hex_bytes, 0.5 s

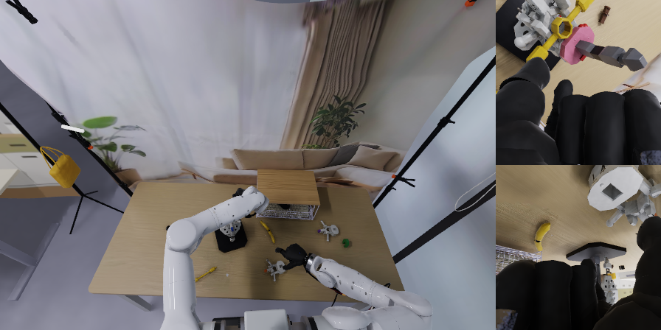R 202 1179 421, -60 79 -14, 38 13 -91, 66, tips -21 -106 214, -4 -186 210, -20 -127 106, -7 -125 94, 13 -116 90. L -26 996 602, -18 94 -29, -28 24 93, 21, tips -13 138 205, 3 162 198, -19 130 105, -5 128 94, 12 123 87. Camera 1270, 1 74 67, 100 -1 0

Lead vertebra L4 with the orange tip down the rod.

89888B8447A77FD9234B2800800800800800800800800800800800800800800800800800800800800800BE7800800800800800800800800800800800800800800800
